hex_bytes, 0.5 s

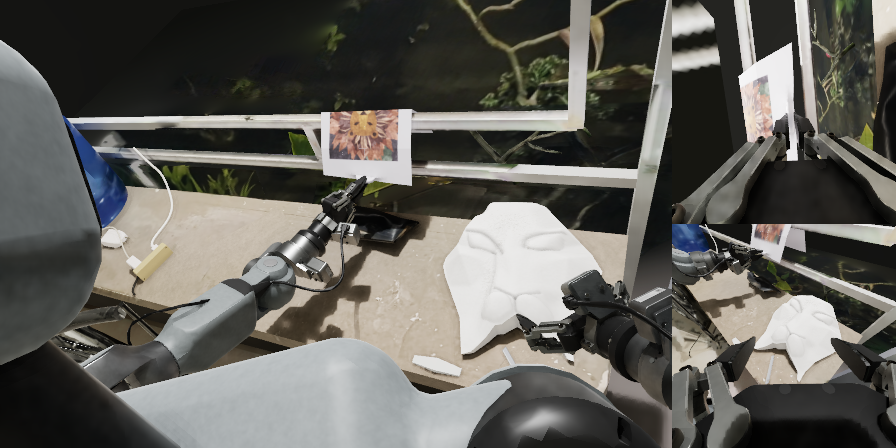R 104 657 388, -31 57 76, 93 1 37, 100. L -167 689 765, 64 -1 77, -4 100 4, 8. Camera 848, -23 70 67, 95 32 0

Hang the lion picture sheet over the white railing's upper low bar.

800800800800800800000800800800800800800A7D
